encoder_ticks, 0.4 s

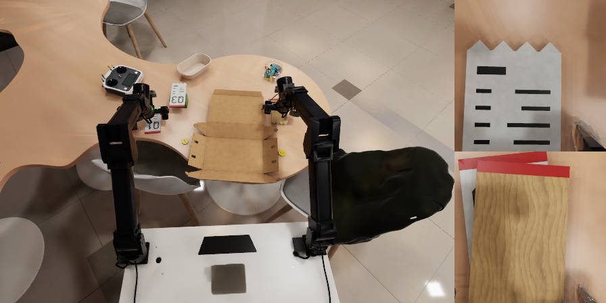R joints 5 140 120 -42 7 13, 583 -273 27, 43 -7 -90, -17 -99 0, 86. L joints 0 140 118 -37 0 -2, 591 318 13, 46 3 -89, 6 -100 0, 87. Camera -145 12 875, 53 -3 -85, -5 -100 1
2100,3638,3409,1566,2131,2200,86,2046,3638,3386,1624,2046,2026,87

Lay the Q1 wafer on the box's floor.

2100,3644,3406,1570,2129,2194,69,2047,3640,3389,1623,2046,2021,69
